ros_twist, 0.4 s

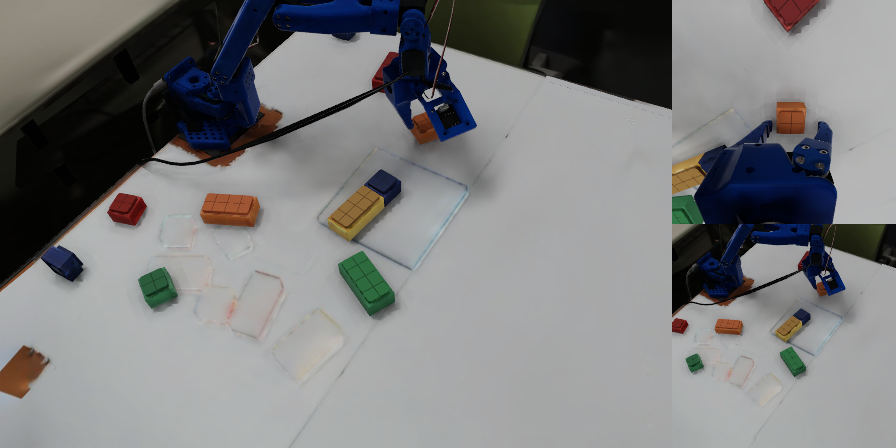R 227 131 33, 2 2 -100, 48 88 2, 47. Camera 515 -321 536, -44 41 -80, 78 62 -11

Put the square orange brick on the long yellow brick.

twist: {linear: {x: 0.003, y: 0.004, z: -0.021}, angular: {x: -0.01, y: 0.02, z: 0.00}}
gripper: {position: 0.048}
